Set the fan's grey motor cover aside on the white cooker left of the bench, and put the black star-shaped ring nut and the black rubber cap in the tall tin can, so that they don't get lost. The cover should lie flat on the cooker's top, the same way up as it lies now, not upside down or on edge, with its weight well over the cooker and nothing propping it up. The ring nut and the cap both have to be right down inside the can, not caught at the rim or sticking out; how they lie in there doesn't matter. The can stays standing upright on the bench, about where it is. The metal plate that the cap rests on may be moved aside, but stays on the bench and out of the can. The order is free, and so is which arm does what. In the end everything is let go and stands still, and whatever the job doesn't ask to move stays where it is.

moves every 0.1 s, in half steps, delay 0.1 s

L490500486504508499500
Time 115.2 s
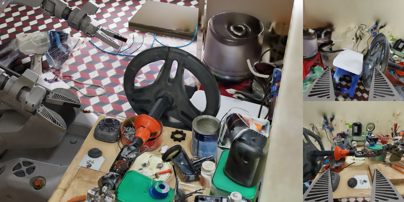C536 R431766586588539474470504405119e284710651 L469763706588538470481470407119e311710742

L479502473508516498500
L463504453513528494494e509462583
L449508436517536493494e516458600
L439512410521546494490
L436514394523552493494
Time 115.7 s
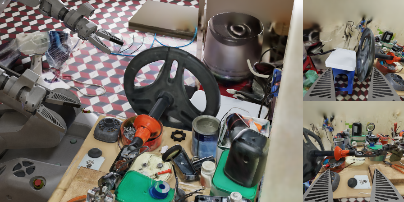C536 R431766586588539474470504405119e284710651 L462763695581538456460481410111e314706755

L445516377521552494489
L455518365521552494492
L472520362518548497488
L487520362516544497493
L508520368514536498490
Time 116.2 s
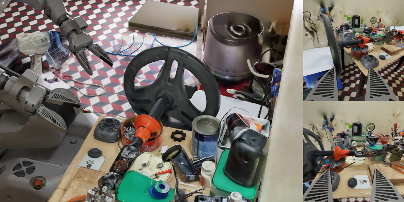C536 R431766586588539474470504405119e284710651 L449770663558546433426495433091e332719770

L522520374511530496494
L535522381510524497491
L542524385510522499494
L544520399508518500492
L544512413506514498500
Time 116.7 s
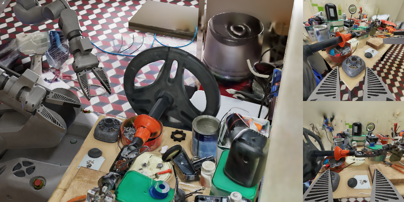C536 R431766586588539474470504405119e284710651 L450778632538553425412498453075e371749762

L533506438504510499500
L523502458504506499500
L512500478
L508498493
L504500501
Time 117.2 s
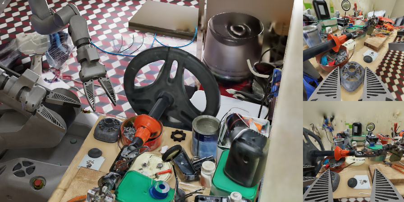C536 R431766586588539474470504405119e284710651 L455780620533556424409499460072e389755751

hold
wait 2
L510516484500500500494
L515530473500500500494
L515530468498500499490
L513522473498500499493
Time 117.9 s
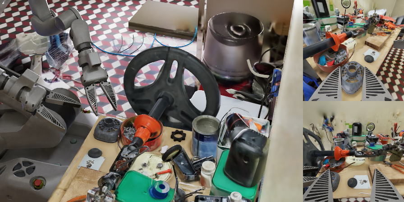C536 R431766586588539474470504405119e284710651 L457785617533556424409499459064e390756749

L510518478
L510510484
L507508488
L505508490
L505508490
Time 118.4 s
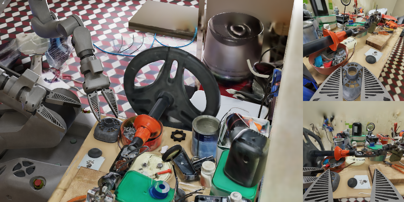C536 R431766586588539474470504405119e284710651 L459789613533556424409499459058e390756747

L506506492
L503504491
L504502493
L503502495
L503506497
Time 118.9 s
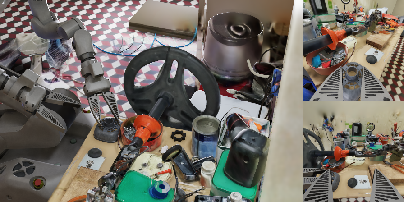C536 R431766586588539474470504405119e284710651 L459791611533556424409499459058e391757746

L502504499500500500494
L500500500500500500494
L500498500500500500488
L500498500500500500488
L500498500500500500488
